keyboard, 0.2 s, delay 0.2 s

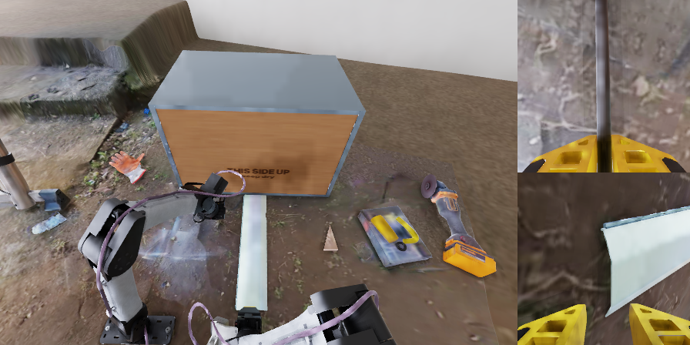R -24 762 125, 2 79 62, 1 -62 79, 29. L -167 761 477, 2 92 39, 100 0 -5, 9. Camera 807, 0 74 67, 100 0 0

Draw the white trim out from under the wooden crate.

R> x1 L> r2 x9
